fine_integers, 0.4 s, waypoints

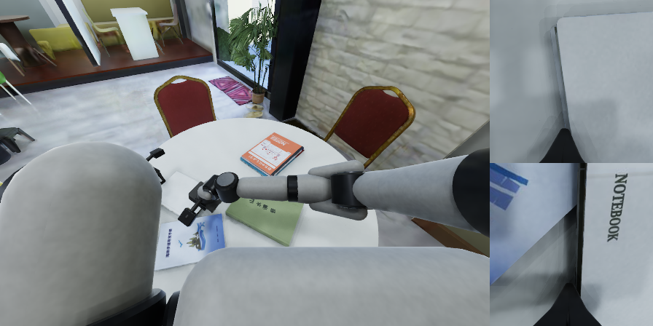R 396 211 12, 14 22 -97, 49 83 26, 0. L 505 405 18, 15 -47 -87, -59 -75 31, 0. Base. Camera 64 60 590, 69 0 -72, 0 -100 0
39594,21116,1237,8077,29313,3782,0,50522,40477,1796,25648,-7954,4007,0,0,0,0

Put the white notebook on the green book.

39453,21431,2825,7923,29348,3935,0,50516,40149,3347,25641,-7970,3999,0,0,0,2
